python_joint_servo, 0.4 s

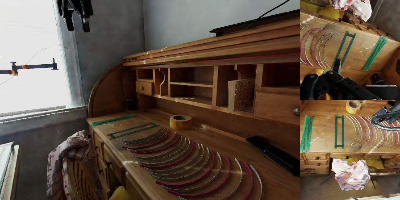R joints 5 -49 -15 -145 4 104 -21, 333 -23 442, 14 25 -96, -28 94 21, 89. Camera 195 -562 316, 60 77 -20, 79 -62 -4
arm.servo_j([0.095, -0.858, -0.267, -2.529, 0.066, 1.823, -0.368])
arm.gripper.move(0.089)

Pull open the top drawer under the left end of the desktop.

arm.servo_j([0.299, -0.507, -0.250, -2.538, 0.173, 2.180, -0.174])
